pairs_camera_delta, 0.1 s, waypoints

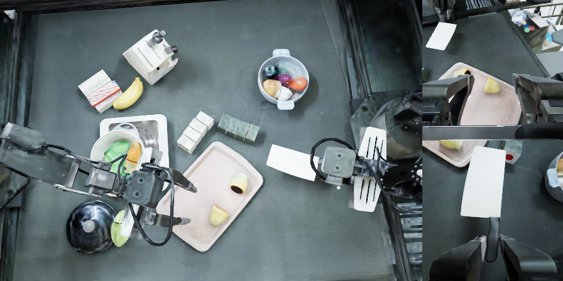R 254 51 726, -35 -3 93, 18 -98 4, 15. L -41 117 639, 85 32 43, -21 94 -27, 48. Camera 798, -1 -29 -96

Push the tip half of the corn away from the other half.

R: position x=+16 y=+4 z=+55 rotation rx=-7.7 ry=-3.4 rz=-0.6 grip=-15 | L: position x=+0 y=+0 z=+0 rotation rx=+0.0 ry=-0.4 rz=+0.0 grip=+1
